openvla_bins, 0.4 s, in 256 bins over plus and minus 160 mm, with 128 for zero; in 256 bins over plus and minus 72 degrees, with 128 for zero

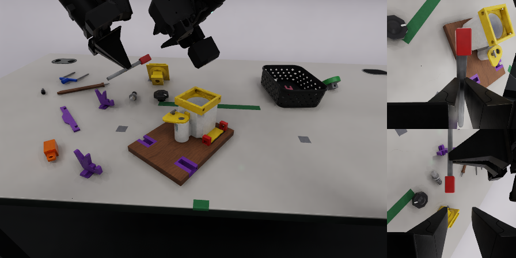R -64 -188 427, -64 23 73, -51 -84 -19, 28. L -148 -140 452, 56 76 33, 42 8 -90, 8. Camera 301, 2 -80 -60

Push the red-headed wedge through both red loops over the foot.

128 128 128 128 128 128 84 132 122 129 128 136 129 0
